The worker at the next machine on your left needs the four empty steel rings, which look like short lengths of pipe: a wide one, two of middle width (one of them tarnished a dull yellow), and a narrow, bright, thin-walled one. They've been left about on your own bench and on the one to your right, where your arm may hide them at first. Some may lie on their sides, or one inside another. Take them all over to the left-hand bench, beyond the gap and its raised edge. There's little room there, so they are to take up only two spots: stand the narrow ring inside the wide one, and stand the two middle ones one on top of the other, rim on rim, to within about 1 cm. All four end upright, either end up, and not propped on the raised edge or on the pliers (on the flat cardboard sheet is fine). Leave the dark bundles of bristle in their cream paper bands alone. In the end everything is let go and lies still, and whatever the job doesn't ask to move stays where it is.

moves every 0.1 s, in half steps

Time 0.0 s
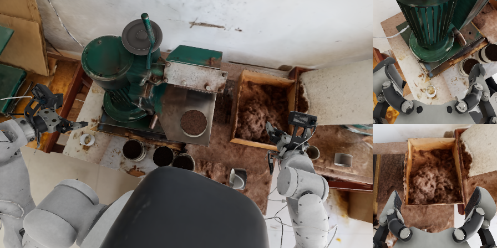C577 R591677288519559578597501475120e600681175 L410676303558559556571498430120e384676200

L500510500496498499500e500498496
L500536500487488496500e500490482
L496570497477476493500e501478462
L491604489469466492500e503466445
L479630480467458494500e504456437
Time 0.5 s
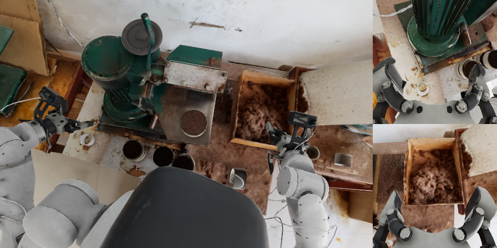C577 R591677288519559578597501475120e600681175 L407691304548565558584484448120e385671192

L463644464468452502500e507446431
L449648448471452510500e509438430
L439638433478454517500e510434436
L436618423483460522500e511434442
L442590423487470524500e512440454
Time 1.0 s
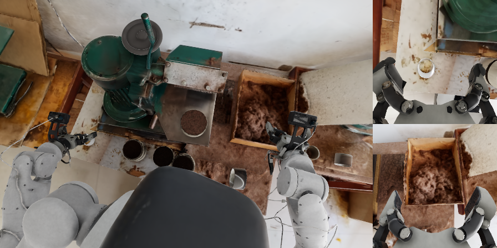C577 R591677288519559578597501475120e600681175 L391723291513580559599492489120e387657178

L456560435493480521500e510452467
L474536455496490513500e507468479
L493516479497496504500e503486492
L499504494
hold
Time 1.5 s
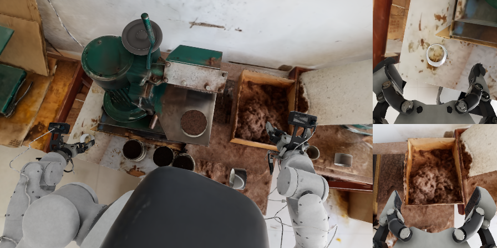C577 R591677288519559578597501475120e600681175 L386729284502582557600500497120e388651174

hold
hold
L502510504500500500474
L503520512500500500474
Re517478492 L504526518500500500482
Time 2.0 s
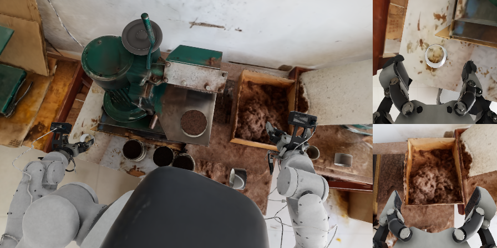C577 R591678288519559578597501475120e600681175 L387731285502582557600500497096e387653175

Re521472491 L502522516
L501522512
L501526508
L501530508
Re519472492 L501530508
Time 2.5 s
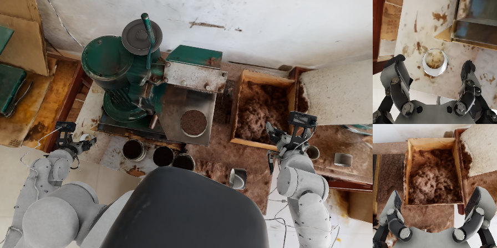C577 R591678288519559578597501475120e602678174 L387738288502582557600500496094e386657178

Re521470491 L501522508
L501522506
L499526504
L498522502
L500516502
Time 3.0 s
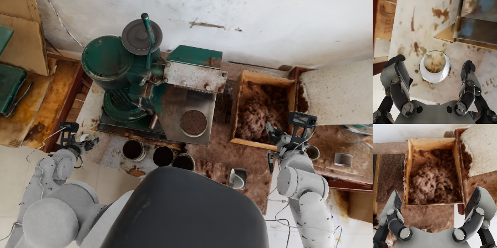C577 R591678288519559578597501475120e604675173 L387743288502582557600500497094e386659180

Re511482495 L500508502502500500460
Re510484497 L500504502500500500460
L500502500500500500460
L500500500500500500478
L498500500500500500486
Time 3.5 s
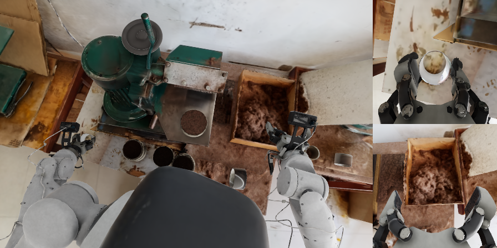C577 R591678288519559578597501475120e605673173 L387744289502582557600500496055e386660180

L498500502500500500486
L498500500500500500486
R509502495 L498498500
R521504489 L500494500
R529506486 L500492500
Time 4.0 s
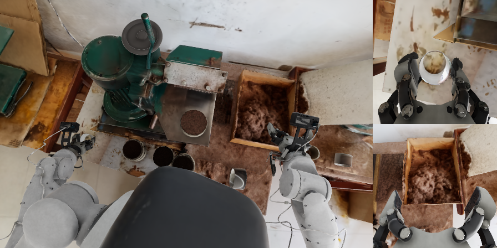C577 R593678287519559578597501476120e605673170 L387744289502582557600500496055e386660180

R531508486 L500490502
R531510486 L500490502
R530510484 L500490502
R530508484 L500490500
R531508486 L500490500
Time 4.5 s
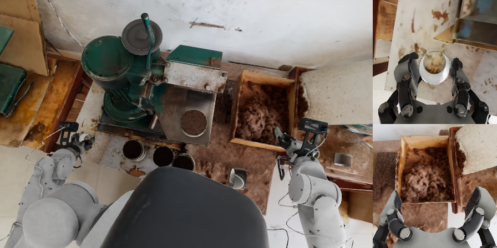C577 R599679284519559578597501476120e605671164 L387742289502582557600500496055e386659180

R531508486498502500500 L500486502
R529510486 L498482502
R529508486 L498480502
R531510486 L498482502
R531510486 L498482502
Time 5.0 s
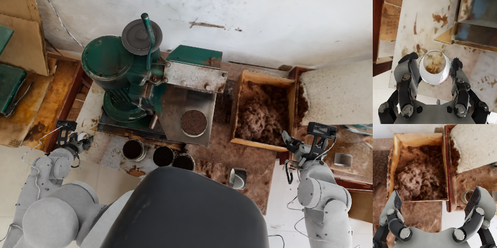C577 R607681280519560578597500476120e603671158 L387738289502582557600500496055e385658179

R529510486 L498482502
R529510486498502502500 L499480504
R529510486 L499480504
R529510488 L493478507502498500490
R527512489 L489478511500496500490
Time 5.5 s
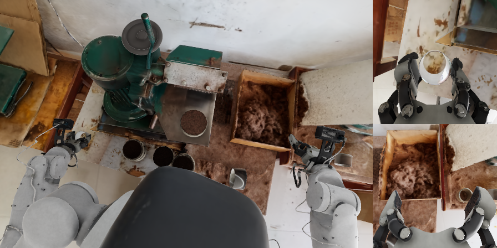C577 R613683277519560577597501475120e601672155 L386734290502582557600499498055e385657179

R529510488 L488478514500494500490
R529510486 L488474518502494502490
R529510486 L488474518502494502490
R527512487498502500500 L490474517502494500490
R529512488 L490476517
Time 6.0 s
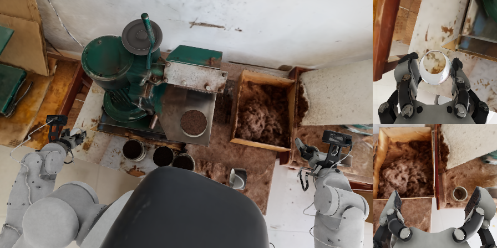C577 R620686274520561577597500475120e599674152 L383729293499582557600499503055e384657180

R529510488 L488476518502496500490
R519506492 L491484511
R517508492 L490488513500494502490
R521510491 L486490518500492500490
R529512488 L485486524502494500490
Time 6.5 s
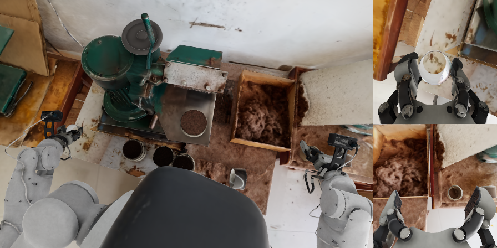C577 R625688272520561577597500475120e597674151 L380726296496582557600499508055e383659183

R529512488 L481490523502492500490
R529512488498502502500 L481490523502492500490
R527514489 L481490523500492500490
R529512488 L479488523500492502490
R529512486 L481488523502492502490
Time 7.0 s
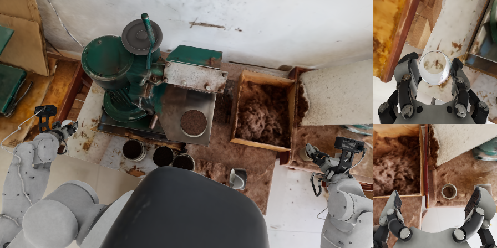C577 R631690270520562576597500475120e597675150 L375724301491582556599500515055e380661187

R529512488 L481492523502492500490
R527514489 L481496523500492500490
R527514489 L479498523500492500490
R527514489 L481498523500492500490
R527514489 L481498523500490500490
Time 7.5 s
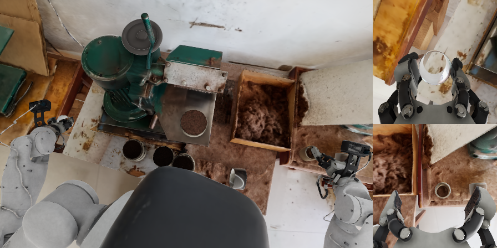C577 R638693267520562576597500475120e596675149 L369723306487582555597500523055e378663193

R527514489498502502500 L481498523502490500490
R529514488 L483498522502492500490
R529512490 L482500520500492500490
R529512490 L483500522500492500490
R527512491 L483502522500492500490
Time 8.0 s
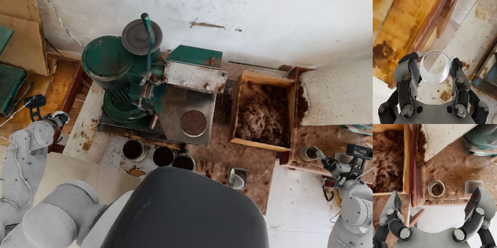C577 R644697265519563575597501474120e596675149 L364723311482582555595500531055e377665198

R527514491 L483504522500492500490
R527514491 L482504520500492500490
R529514490 L482502520500492500490
R529512490498502500500 L482502520500492500490
R527514491 L483502522500492500490
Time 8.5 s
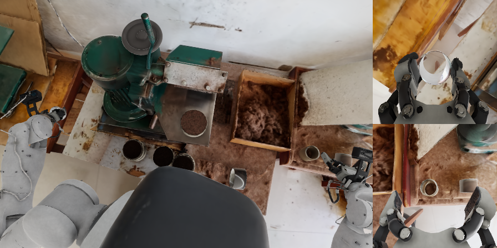C577 R650701263520563575596501474120e596674149 L360724316479582553593500538055e375667204

R525514491 L483504522500492500490
R525516491 L483504522502492500490
R527516493 L482506520500490500490
R527518493 L480504521500490500490
R527518493 L483504522500492500490
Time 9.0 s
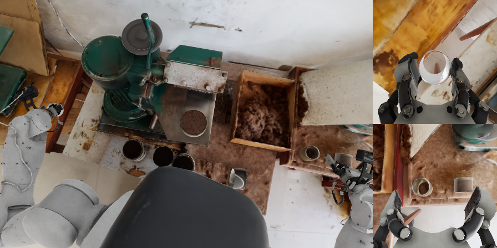C577 R656704261520563575596501474120e597674150 L355726321474582551589500545055e374668210

R525516491 L483506522500492500490
R525516491 L483506522500492500490
R527516493 L481504523502492500490
R527518493498502500500 L481504523502492500490
R525518493 L482506520500492500490
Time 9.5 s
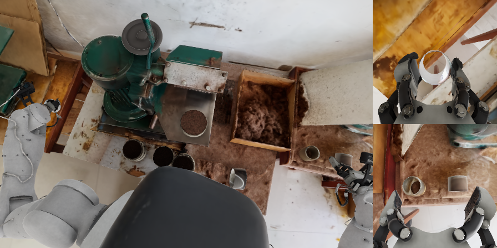C577 R662709259520563575596501473120e599673152 L350727326471582549586499552055e374669217

R523518493 L484506520500492500490
R525518493 L484504520500494500490
R525518493 L484504520500494500490
R525518493 L482506520500492500490
R525518493 L484506520502492500490
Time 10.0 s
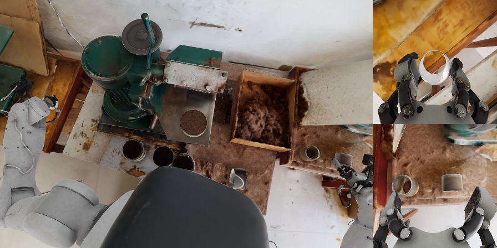C577 R668713257520564575596501473120e600673154 L345729330468582547582500557055e373670223

R525518493498502500500 L484506520502494500490
R525516493 L484506520500494500490
R516510496 L490502513
R514510496 L493500511
R516512498 L493502509500498500490
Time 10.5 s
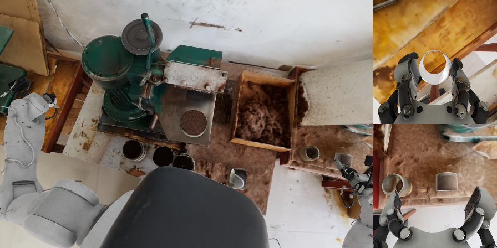C577 R673717256520564574596501472120e601672156 L342730334466582546580500560055e374670227

R518514496 L493502511500496500490
R516512496 L493502511
R514512496 L493502511
R514510496 L495502509502498502490
R512508497 L495502509
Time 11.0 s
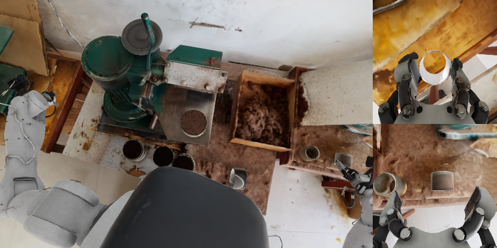C577 R676719256520564574596501472120e602672158 L341731336465582545578500562055e374670230

R512508499 L497502506
R510508499 L497502504
R510506497 L497500506500498500490
R508506497 L497500506
R508506497498500498500 L497500506
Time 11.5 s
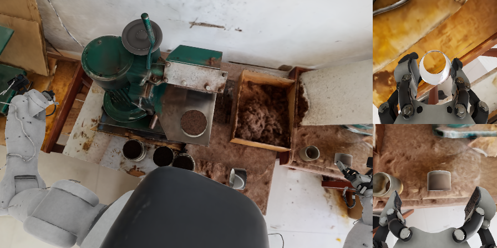C577 R678721255521564574596501472120e603672160 L340732337464582545578500563055e374671231

R508506499 L497500504
R508504499 L497500504
R508504497 L499500504
R508504497 L499500506
R508506497 L499500506500498500490
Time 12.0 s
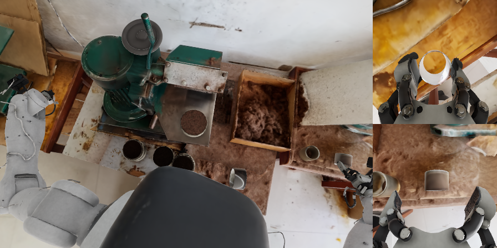C577 R679722255521565573596500472120e603672161 L339732337464582544577500563055e374671232

R508506499 L497500506
R508506499 L497500506
R506506499 L497500504
R504504498 L499498504
hold
